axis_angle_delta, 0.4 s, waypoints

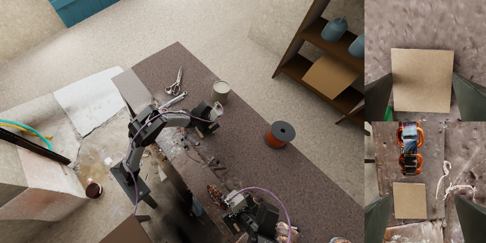R 253 -122 102, 19 62 -76, 98 -12 15, 86. L 481 264 24, 63 -15 -76, -24 -97 -1, 80. Camera 33 -31 972, 34 38 -86, 74 -67 0

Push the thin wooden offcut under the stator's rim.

right position: -0.6 -3.0 -4.1; rotation: 0.88 -0.11 0.46 4.3; gripper: 8.7
left position: -1.1 -1.6 5.5; rotation: 0.01 -0.65 -0.76 10.2; gripper: 7.0
